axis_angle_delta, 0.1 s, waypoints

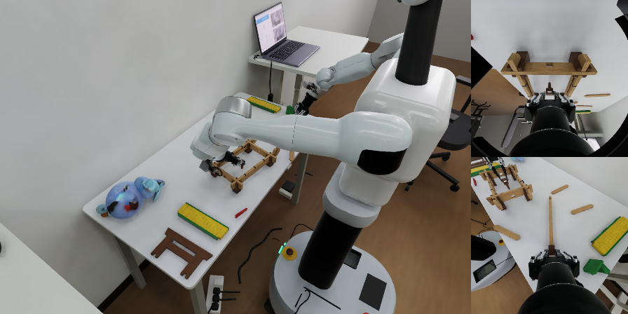R 455 -459 30, 32 37 -87, 77 -64 1, 22. L 509 -20 60, -13 -69 -71, 98 -19 0, 25. Camera -2 800 962, 41 -62 -67, -84 -55 0

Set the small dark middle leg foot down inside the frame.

right position: 0.1 0.0 -1.1; rotation: -0.49 -0.10 0.87 0.1; gripper: 0.0
left position: 0.0 0.0 -0.1; rotation: 0.26 -0.85 -0.46 0.3; gripper: 0.0
